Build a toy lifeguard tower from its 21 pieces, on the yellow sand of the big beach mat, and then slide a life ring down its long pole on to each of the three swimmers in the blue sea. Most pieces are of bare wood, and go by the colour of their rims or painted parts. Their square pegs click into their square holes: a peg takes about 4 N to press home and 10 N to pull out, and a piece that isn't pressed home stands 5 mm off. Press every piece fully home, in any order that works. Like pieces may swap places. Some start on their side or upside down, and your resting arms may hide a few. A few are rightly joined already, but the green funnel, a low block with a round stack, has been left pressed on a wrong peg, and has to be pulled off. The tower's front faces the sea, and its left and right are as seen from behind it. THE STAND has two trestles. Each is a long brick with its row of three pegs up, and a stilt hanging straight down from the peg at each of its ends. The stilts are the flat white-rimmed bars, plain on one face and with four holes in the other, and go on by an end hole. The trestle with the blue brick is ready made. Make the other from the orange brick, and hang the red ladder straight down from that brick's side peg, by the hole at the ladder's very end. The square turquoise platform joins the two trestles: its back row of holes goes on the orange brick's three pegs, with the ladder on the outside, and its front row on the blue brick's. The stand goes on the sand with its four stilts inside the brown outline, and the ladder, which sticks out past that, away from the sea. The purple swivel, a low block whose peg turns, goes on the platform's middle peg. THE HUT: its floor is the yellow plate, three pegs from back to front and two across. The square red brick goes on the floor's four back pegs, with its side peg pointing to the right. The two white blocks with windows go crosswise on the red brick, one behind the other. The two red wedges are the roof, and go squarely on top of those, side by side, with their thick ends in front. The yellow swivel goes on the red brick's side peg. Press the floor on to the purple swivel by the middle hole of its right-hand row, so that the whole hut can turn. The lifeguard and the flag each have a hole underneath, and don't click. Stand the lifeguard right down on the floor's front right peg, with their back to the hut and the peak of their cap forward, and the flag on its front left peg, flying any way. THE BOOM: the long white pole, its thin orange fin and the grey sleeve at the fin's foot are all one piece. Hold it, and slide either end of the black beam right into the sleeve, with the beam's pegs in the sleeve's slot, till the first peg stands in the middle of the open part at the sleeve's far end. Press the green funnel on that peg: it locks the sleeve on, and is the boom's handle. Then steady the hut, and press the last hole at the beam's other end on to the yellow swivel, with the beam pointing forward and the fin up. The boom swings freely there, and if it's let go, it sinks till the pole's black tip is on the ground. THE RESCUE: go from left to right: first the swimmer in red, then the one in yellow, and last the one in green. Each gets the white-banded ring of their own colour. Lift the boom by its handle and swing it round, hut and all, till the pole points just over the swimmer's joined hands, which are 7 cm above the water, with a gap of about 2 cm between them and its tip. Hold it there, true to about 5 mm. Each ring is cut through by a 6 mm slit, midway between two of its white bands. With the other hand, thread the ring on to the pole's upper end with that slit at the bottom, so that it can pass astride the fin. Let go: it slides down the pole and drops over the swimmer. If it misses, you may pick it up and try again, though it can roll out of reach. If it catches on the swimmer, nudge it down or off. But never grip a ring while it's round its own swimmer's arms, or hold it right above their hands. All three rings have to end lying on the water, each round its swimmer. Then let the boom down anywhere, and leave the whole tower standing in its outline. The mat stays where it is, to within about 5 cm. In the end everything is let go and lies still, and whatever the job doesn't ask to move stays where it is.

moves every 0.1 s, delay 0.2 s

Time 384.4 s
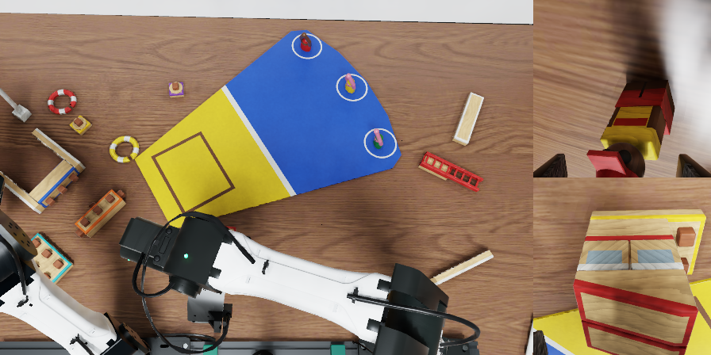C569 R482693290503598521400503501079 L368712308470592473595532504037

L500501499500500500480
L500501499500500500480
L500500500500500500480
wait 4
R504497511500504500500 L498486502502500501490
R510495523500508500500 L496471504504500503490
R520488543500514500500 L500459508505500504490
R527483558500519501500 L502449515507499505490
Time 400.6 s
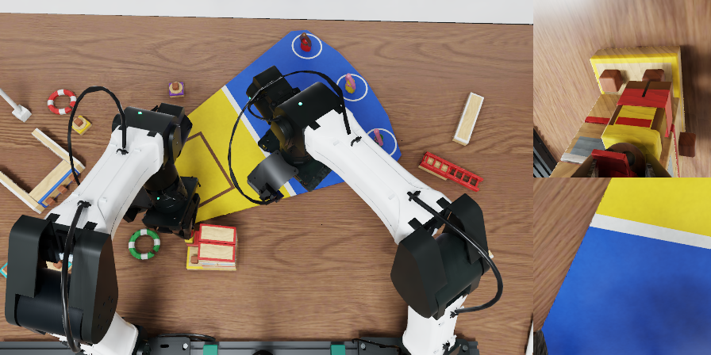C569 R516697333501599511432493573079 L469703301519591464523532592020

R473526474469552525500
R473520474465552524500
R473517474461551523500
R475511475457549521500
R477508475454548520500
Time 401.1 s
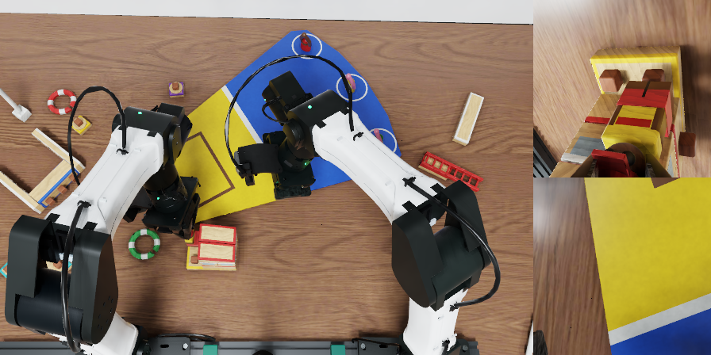C569 R507706328469595493486503599079 L469703301519591464523532592020

R478502476452545519500
R480498475449543518500
R483493477446540516500
R486490478443536515500
R489489481449529513500
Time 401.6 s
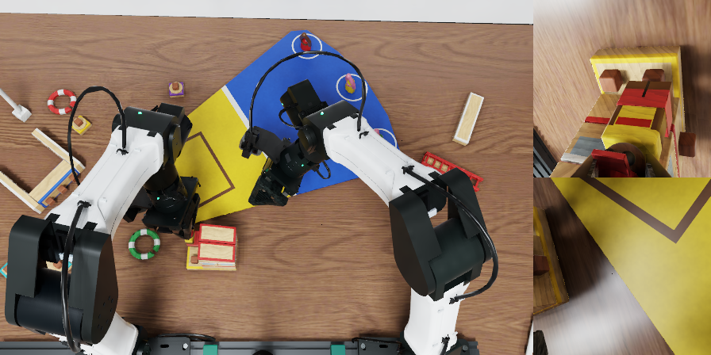C569 R499708323437574479532550580079 L469703301519591464523532592020

R492489483455523511500
R495491485468514507500
R498494488477508505500
R499498490486504503500
R500501491490503502500
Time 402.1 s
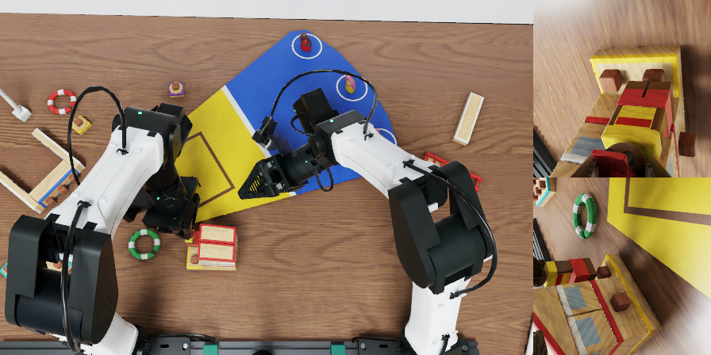C569 R495704320419552472541584536079 L469703301519591464523532592020

R501502492492502501500
R502503492493501501500
R502502493494501501500
R502503493495501501500
R502503493495501501500
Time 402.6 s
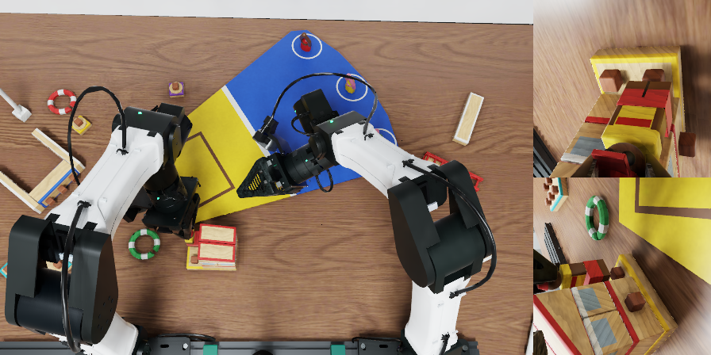C569 R494703320417548471540586530079 L469703301519591464523532592020

R502503493495501501500
R502503493495501501500
R502503493495501501500
R502503493495501501500
R502503493495501501500
R501501495496501501500
R500499498
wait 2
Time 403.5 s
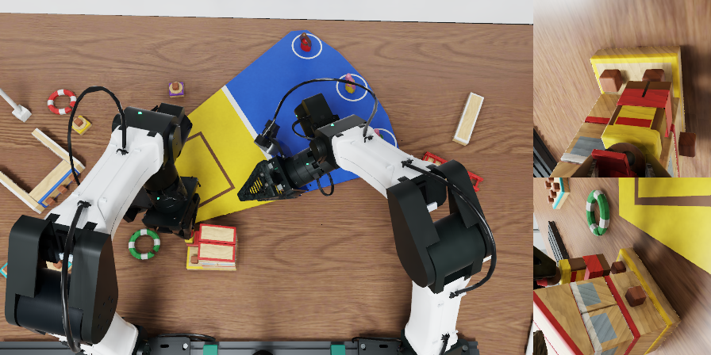C569 R494704318417547470540588526079 L469703301519591464523532592020

hold
hold
L501501499
L501502498
L501502498
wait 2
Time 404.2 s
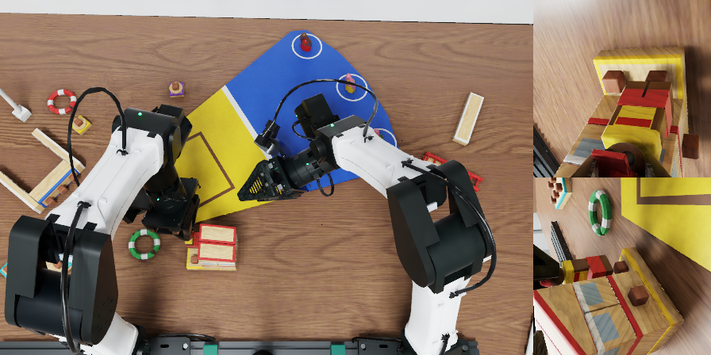C569 R494704318417546470540588525079 L469704300518591463523533592020

L501501502
L501501502
L501501502
L501501502
L501501502
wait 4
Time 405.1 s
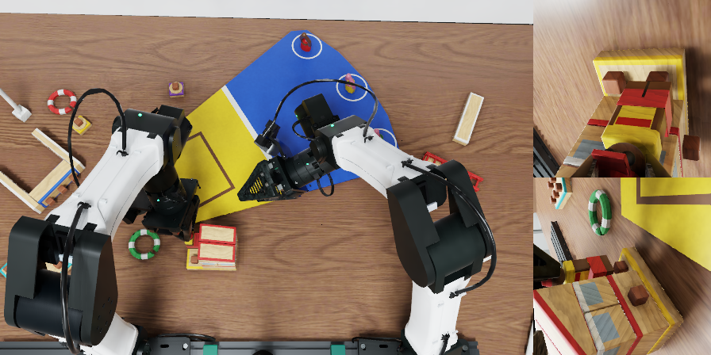C569 R494704318417546470540588525079 L469704300519591463523532592020

hold
L501501500500500499490
L501502500
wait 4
L501501500
L501502500
L501502500
hold
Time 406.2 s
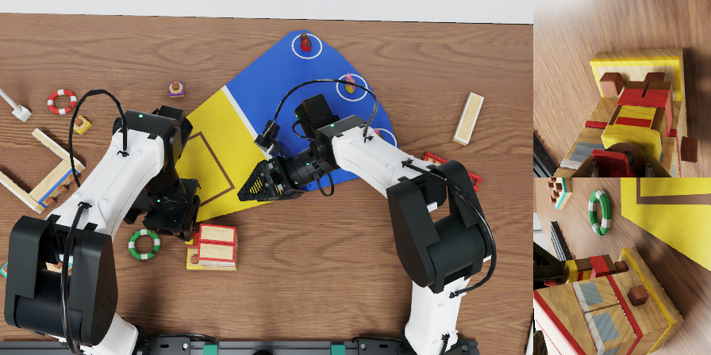C569 R494704318417546470540588525079 L469704301519591464523532592020

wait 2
L501503500499500500508
L501505499
L501508499
L501509499
L500510499
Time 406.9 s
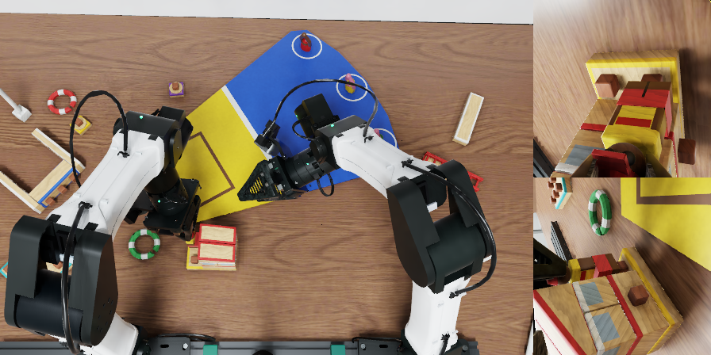C569 R494704318417546470540588525079 L469705301519592465523531592020

L500511498
L500509498
L500507499
L500505499
L500505499
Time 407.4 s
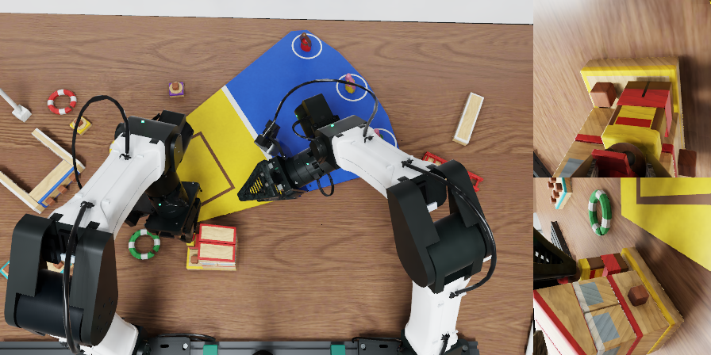C569 R494704318417546470540588525079 L469707301519592465523530592020

L500505499
L500505499
L500505499
L500504499
L500502499
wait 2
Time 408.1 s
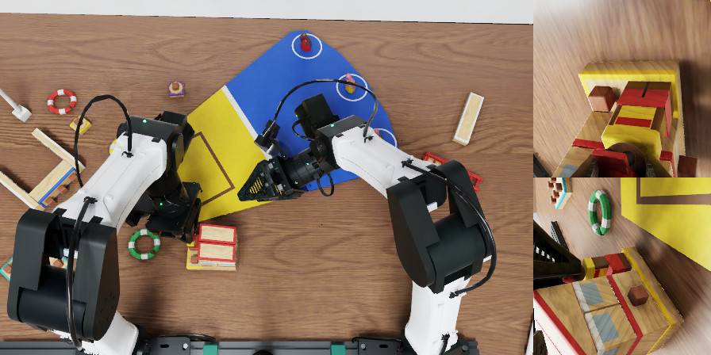C569 R494704318417546470540588525079 L469709301519591464523532592020

R505495511502502497480 L500501500500500500514
R509490523504504495480 L500501500500500500514
R525483542507510489490 L501501500500500500508
R538479558510514485500
R554469561512517480500 L499495503
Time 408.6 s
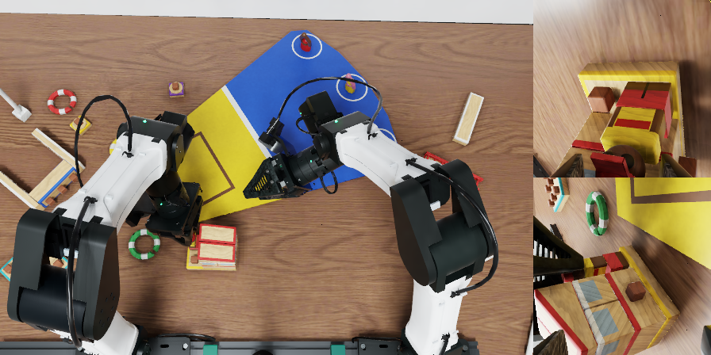C569 R497703320417548472543587523061 L469709301519591464523532592033

R563461560513518478500 L497490507501499500500
R570459551512517476500 L495481511
R575463545510517475500 L494473516503499500500
R579480537505517473500 L494472516503500500500
R582493533501517472500 L494474513
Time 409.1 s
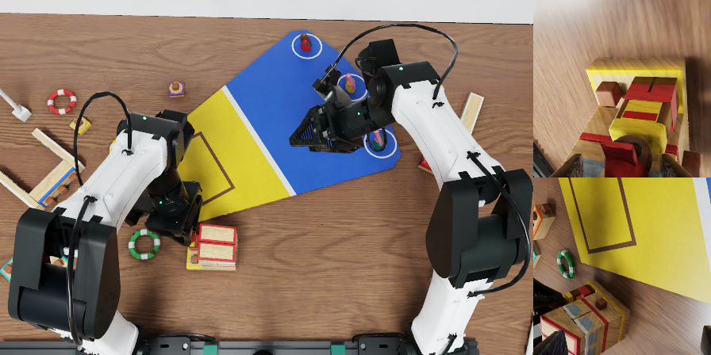C569 R521688341427568495567573514061 L469706301518591462523533591033

R583506534499516472500 L494483510
R583517538498516473500 L495490508
R584532538495516473500 L495494506
R585538535493517474500 L495494506
R588539530492517474500 L495494506
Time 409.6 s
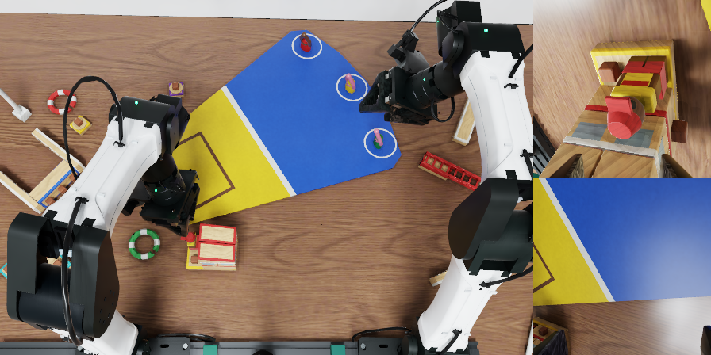C569 R553683353451586511587550496061 L468700303519591463523533592033

R590538525492517474500 L495494506
R592537518491517474500 L495494506
R593536512491518475500 L495494506
R584537506491516477500 L496496505
R575538502492514479500 L498497502
